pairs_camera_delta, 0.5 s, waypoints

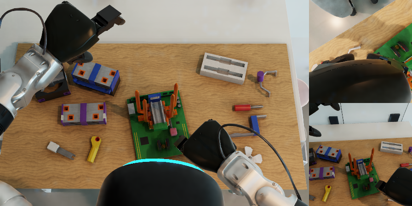R 96 111 804, 0 39 92, -86 -47 19, 20, tips -30 71 134, -28 98 126, -56 40 57. L -91 -117 736, 43 -3 90, 64 -69 -34, 79, tips 11 38 133, 9 130 136, 43 42 57. Camera 859, -1 -38 -92

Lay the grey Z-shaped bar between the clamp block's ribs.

R: position x=+67 y=-25 z=+20 rotation rx=+0.4 ry=+13.8 rz=+32.9 grip=-4 index index_x=+0 index_y=+1 index_z=+0 | L: position x=+0 y=+0 z=+0 rotation rx=+0.0 ry=+0.0 rz=-0.1 grip=+4 thumb thumb_x=+0 thumb_y=+0 thumb_z=+0 index index_x=+0 index_y=-1 index_z=+0
